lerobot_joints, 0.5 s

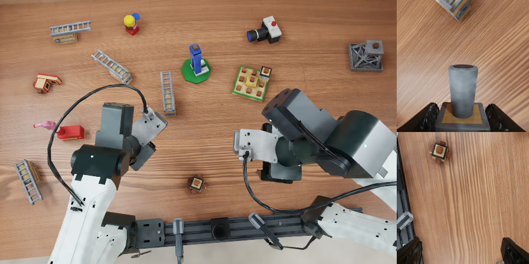R joints 46 66 80 -85 -7 -36, 135 -85 253, 13 34 -93, 98 -15 9, 64. L joints -13 56 44 -51 4 35, 223 187 143, 42 -14 -90, -69 -68 -23, 31. Camera -4 50 883, 31 -1 -95, -7 -100 -1
{"right_j1.pos": 46.1, "right_j2.pos": 66.4, "right_j3.pos": 80.0, "right_j4.pos": -85.0, "right_j5.pos": -7.3, "right_j6.pos": -35.6, "right_grip.pos": 68, "left_j1.pos": -13.0, "left_j2.pos": 56.4, "left_j3.pos": 43.7, "left_j4.pos": -51.2, "left_j5.pos": 4.0, "left_j6.pos": 34.8, "left_grip.pos": 32}

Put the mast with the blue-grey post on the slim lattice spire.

{"right_j1.pos": 38.7, "right_j2.pos": 79.1, "right_j3.pos": 97.5, "right_j4.pos": -82.1, "right_j5.pos": -26.6, "right_j6.pos": -24.4, "right_grip.pos": 53, "left_j1.pos": -16.9, "left_j2.pos": 38.6, "left_j3.pos": 44.9, "left_j4.pos": -46.6, "left_j5.pos": 6.5, "left_j6.pos": 33.6, "left_grip.pos": 17}
